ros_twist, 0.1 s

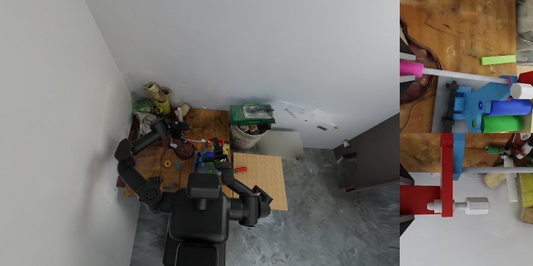R 479 -71 254, 94 26 -20, 21 -1 98, 35. L 491 163 222, 2 -49 -87, -100 -3 0, 18. Camera -85 14 1424, 47 2 -88, 9 -100 2

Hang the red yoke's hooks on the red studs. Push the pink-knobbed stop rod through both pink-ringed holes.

right_twist: {linear: {x: -0.009, y: -0.010, z: 0.006}, angular: {x: -0.02, y: -0.16, z: -0.09}}
right_gripper: {position: 0.018}
left_twist: {linear: {x: -0.006, y: -0.002, z: 0.016}, angular: {x: 0.03, y: -0.01, z: -0.21}}
left_gripper: {position: 0.001}
